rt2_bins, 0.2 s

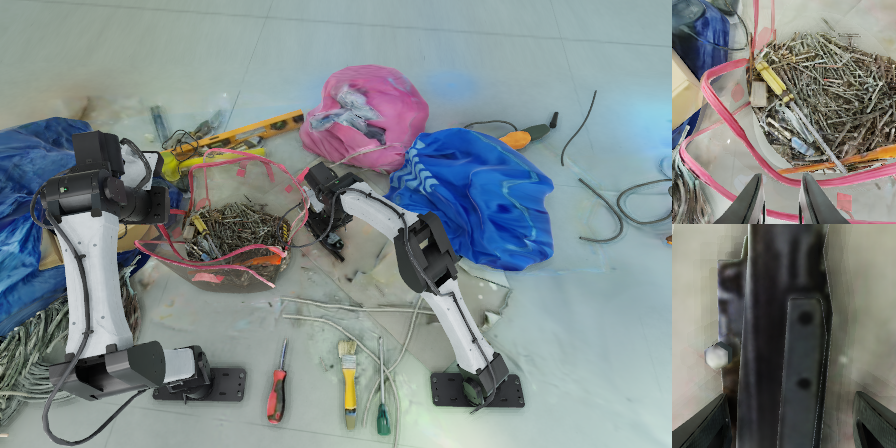R 404 43 19, 14 21 -97, 65 -76 -7, 63. L 275 358 307, 49 0 -87, 1 -100 1, 19. Camera -151 0 956, 52 1 -85, 2 -100 0

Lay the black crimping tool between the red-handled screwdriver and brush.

0 128 128 128 128 129 128 202 128 128 128 128 128 128 204
